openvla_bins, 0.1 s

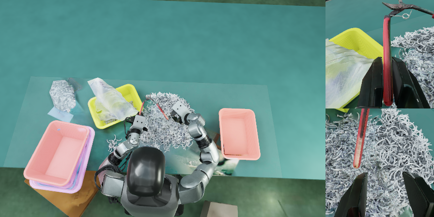R 68 30 1043, -48 -14 87, 67 -69 26, 39. L -115 28 1053, 13 -76 64, 94 29 16, 9. Camera 1113, 1 -37 -93

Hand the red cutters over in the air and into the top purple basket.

124 138 128 127 124 121 124 107 133 123 126 133 125 0
